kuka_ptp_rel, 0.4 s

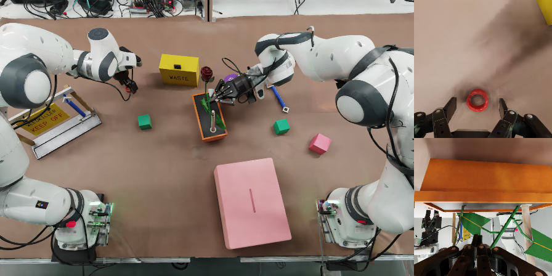R joints 35 37 -5 -108 91 108 36, 418 1 133, -35 89 -30, -93 -37 0, 0. L joints -14 30 0 -121 0 152 24, 555 399 17, 0 0 -100, -62 -79 0, 72. Camera -77 22 1045, 34 0 -94, -1 -100 0

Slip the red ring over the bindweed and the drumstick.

R: PTP_REL {A1 0.86, A2 -4.77, A3 0.31, A4 -5.43, A5 0.69, A6 0.87, A7 -0.67}
L: PTP_REL {A1 0.00, A2 -0.08, A3 -0.01, A4 -0.14, A5 0.01, A6 0.06, A7 0.02}
L: GRIP(71.6)
